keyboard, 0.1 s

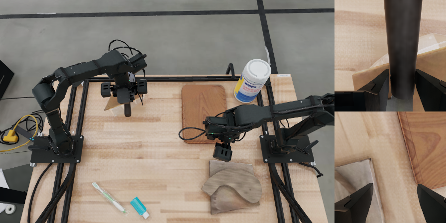R 201 896 292, -12 99 0, 31 3 95, 47. L -191 892 502, -2 100 -2, -99 -3 -10, 26. Camera 1024, -1 90 43, 100 2 0

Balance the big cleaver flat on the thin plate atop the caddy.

L> a3 f1 w3 e1 x26
